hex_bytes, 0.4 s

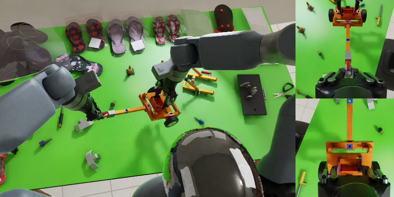R 48 1037 495, -23 97 -11, -43 0 90, 54. L -158 933 395, 24 96 13, 44 1 -90, 18. Camera 1206, 0 90 44, 100 0 0

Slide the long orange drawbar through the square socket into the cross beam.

800800800800800800DF184D7FE8538067F7801FFF
